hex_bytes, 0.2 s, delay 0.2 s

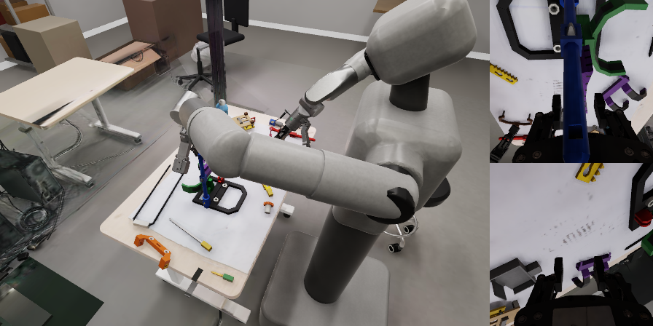R 105 732 852, -55 83 -6, -57 -43 -70, 33. L -133 636 689, 10 97 23, -92 0 38, 35. Camera 844, 0 69 72, 100 0 0

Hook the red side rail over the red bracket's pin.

7ED6927AF8828AA79C8388008008008008008007EA
